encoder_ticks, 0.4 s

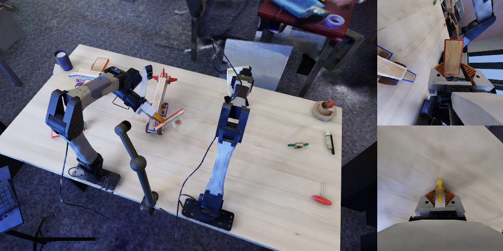R joints 1 140 123 -64 -6 -28, 510 -225 19, 14 9 -99, 50 -87 0, 30. L joints -10 91 71 -74 68 24, 228 28 219, -20 -90 -38, -40 -27 87, 63. Camera -246 -248 1037, 51 17 -85, 32 -95 0
2059,3644,3449,1317,1983,1726,30,1930,3088,2859,1207,2823,2316,63

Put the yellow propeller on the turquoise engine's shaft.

2070,3610,3505,1245,1988,1693,0,1930,3088,2859,1207,2822,2316,22
